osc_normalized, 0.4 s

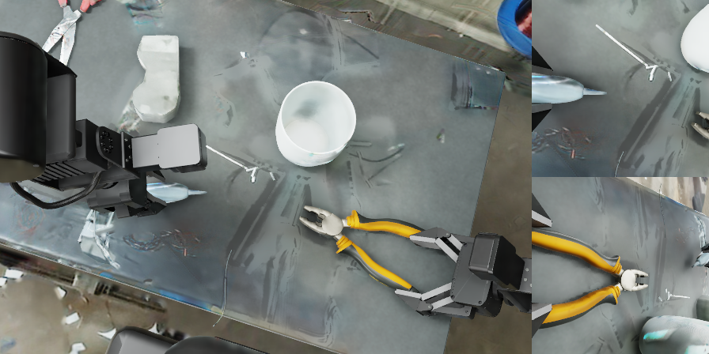R 329 -169 17, -1 74 -67, 100 0 -1, 71. L 308 191 40, 14 -31 -94, -91 -41 0, 26. Camera 148 50 860, 27 1 -96, 31 -95 8

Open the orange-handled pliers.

[0.014, 0.002, 0.091, 0.003, -0.012, 0.086, -0.35, 0.000, 0.000, 0.000, 0.000, 0.000, 0.000, 1.00]
